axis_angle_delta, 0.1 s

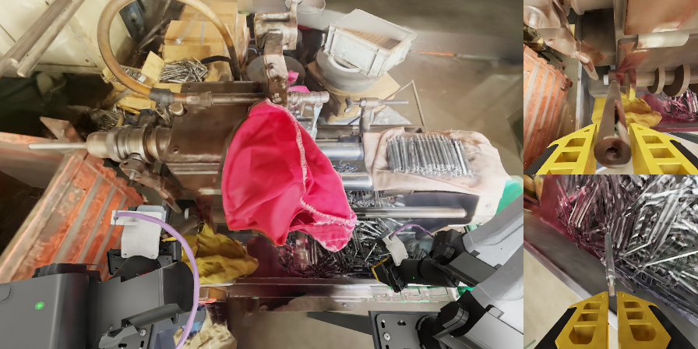R 139 -314 -182, 15 46 -87, 49 -80 -34, 4. L 149 191 82, 67 3 -74, -1 -100 -5, 26. Camera 48 1 539, 48 1 -88, 1 -100 -1

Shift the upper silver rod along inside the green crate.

right position: 2.0 1.5 -0.5; rotation: 0.53 -0.75 -0.40 9.9; gripper: 0.0
left position: 0.0 0.0 0.0; gripper: 0.0
